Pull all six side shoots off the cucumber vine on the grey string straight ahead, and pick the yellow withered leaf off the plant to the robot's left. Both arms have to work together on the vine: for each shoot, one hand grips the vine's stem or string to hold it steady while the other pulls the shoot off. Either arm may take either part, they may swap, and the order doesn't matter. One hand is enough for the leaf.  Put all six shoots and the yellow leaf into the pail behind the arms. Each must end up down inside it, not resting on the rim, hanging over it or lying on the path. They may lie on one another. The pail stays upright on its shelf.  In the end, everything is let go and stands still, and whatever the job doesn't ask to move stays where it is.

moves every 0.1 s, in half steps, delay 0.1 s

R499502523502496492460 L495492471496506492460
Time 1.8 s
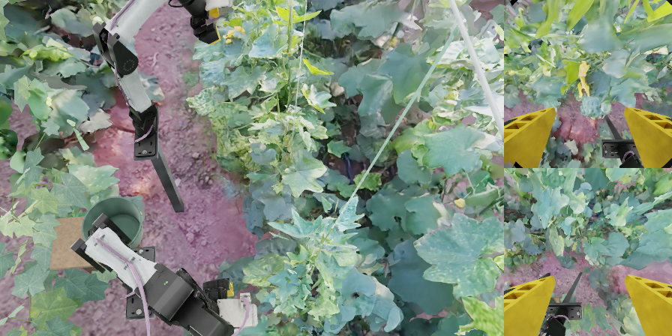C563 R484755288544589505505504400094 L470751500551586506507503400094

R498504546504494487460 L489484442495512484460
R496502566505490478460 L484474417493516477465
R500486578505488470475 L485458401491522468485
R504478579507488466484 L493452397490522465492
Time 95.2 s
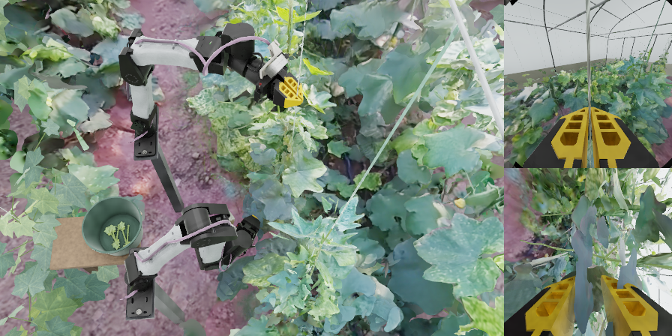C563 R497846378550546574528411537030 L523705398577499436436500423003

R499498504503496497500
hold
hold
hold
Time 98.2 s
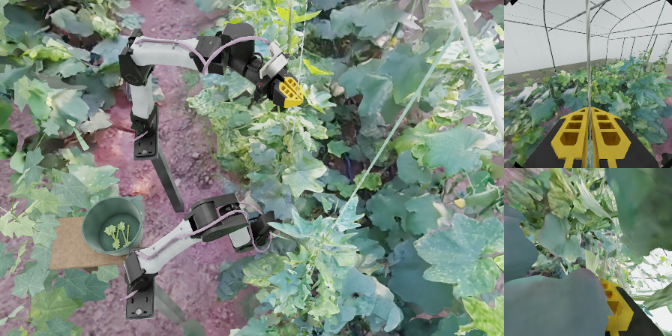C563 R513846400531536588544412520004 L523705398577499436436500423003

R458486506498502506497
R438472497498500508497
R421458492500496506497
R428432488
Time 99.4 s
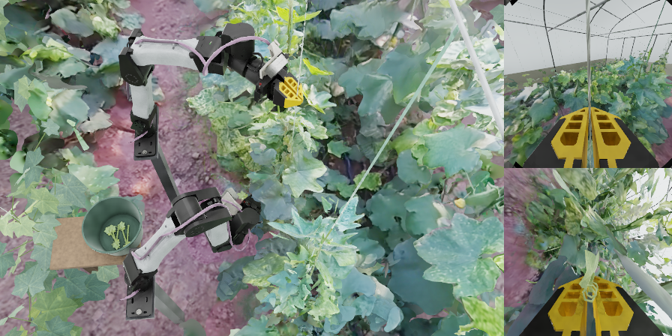C563 R495839398531541586550416522004 L523705398577499436436500423003

R503476503503498490497
R502488501
hold
hold
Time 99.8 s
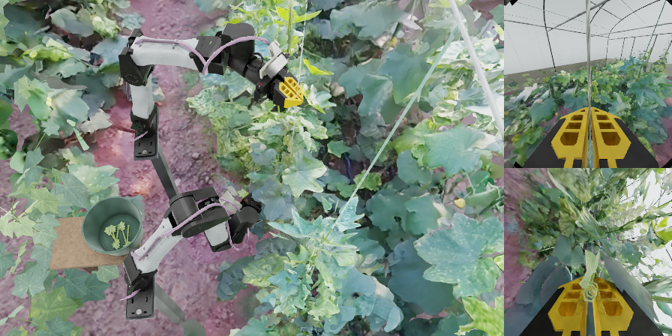C563 R496836398532538587546414521004 L523705398577499436436500423003

hold
hold
hold
hold
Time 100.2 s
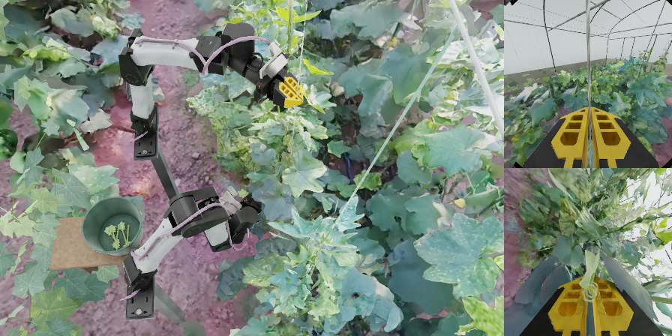C563 R496836398532538587546414521004 L523705398577499436436500423003

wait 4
R468500496494500506497 L500500500500500500529
R438500491489500509497 L500500500500500500529
R420498489484500510497 L500492500496500499519
R419500491480502510497 L491452503489500488500
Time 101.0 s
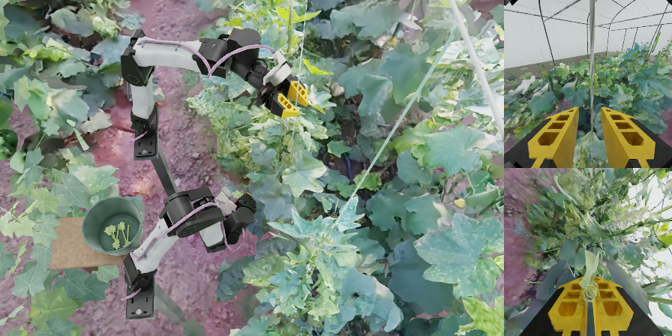C563 R487835397528542586548416525004 L525716398576511436436499423030

R422506488475504511497 L482424505485498481500
R424510482473506512497 L481424507485498481500
R423516479470508514497 L459428525487498481500
R421520477470508516497 L437436547490498484500
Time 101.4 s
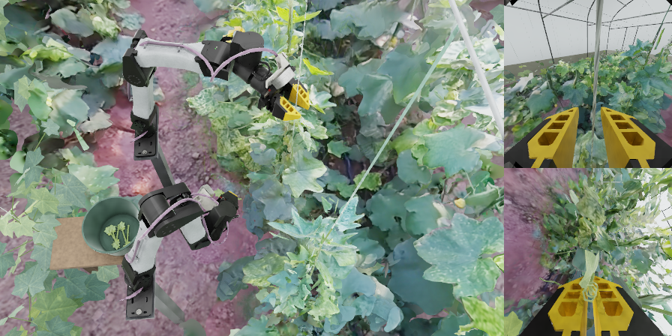C563 R473832396525551582551421534004 L525713397576507436436499423030

R420522474469510517497 L424452560494500487500
R421522473467510519497 L428470569497496495500
R421524471467512519497 L438492568501492504500
R419526470466512521497 L446510565503490511500
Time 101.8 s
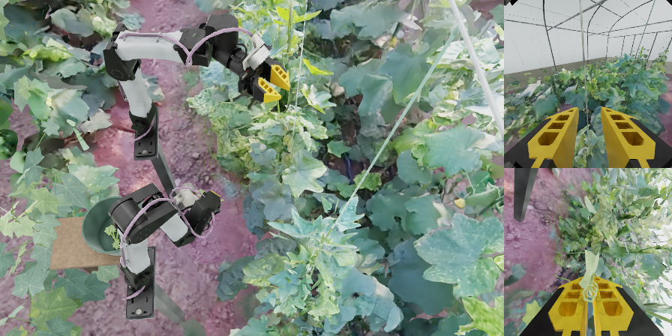C563 R459830395521561576554428543004 L511704407578500437437501422030

R419530466464512520497 L448526565507488519500
R417532463464514522497 L448536570507488523500
R420530462462514519497 L450538570509486526500
R419532459462514519497 L450544570509488526530
